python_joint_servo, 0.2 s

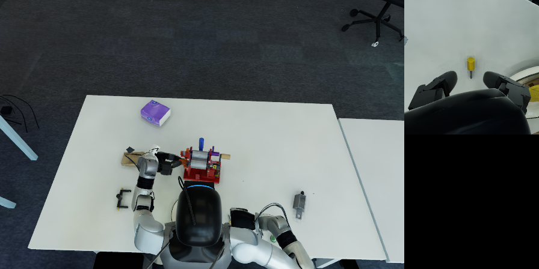R joints 32 -71 -16 -39 -91 -48 -46, 115 -145 48, 32 13 -94, -35 94 1, 38, tips -15 60 130, -16 107 127, -50 43 60. L joints -49 26 0 4 13 88 -59, 326 79 138, -11 -99 -1, 73 -7 -68, 21, tips 6 67 124, 8 95 129, 45 40 55. Camera -152 3 1053, 56 -1 -83, 2 -100 3
right.servo_j([0.565, -1.236, -0.271, -0.677, -1.582, -0.836, -0.795])
right.gripper.move(0.038)
right.move_thumb(-0.015, 0.060, 0.130)
right.move_index(-0.016, 0.107, 0.127)
right.move_middle(-0.050, 0.043, 0.060)
left.servo_j([-0.853, 0.446, -0.004, 0.065, 0.219, 1.541, -1.034])
left.gripper.move(0.021)
left.move_thumb(0.006, 0.067, 0.124)
left.move_index(0.008, 0.095, 0.129)
left.move_middle(0.045, 0.040, 0.055)

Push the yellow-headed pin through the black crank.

right.servo_j([0.483, -1.193, -0.137, -0.627, -1.674, -0.811, -0.797])
right.gripper.move(0.044)
right.move_index(-0.016, 0.106, 0.127)
left.gripper.move(0.000)
left.move_thumb(0.006, 0.068, 0.123)
left.move_index(0.008, 0.096, 0.130)
